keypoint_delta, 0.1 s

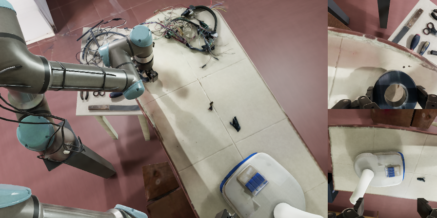R 195 715 -75, 42 87 25, -55 2 84, 87. L -80 1117 539, 0 100 0, -66 0 75, 70. Camera 1149, 0 95 32, 100 0 0

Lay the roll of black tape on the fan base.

R500500500502500496498500504 L501476500527499470475499529
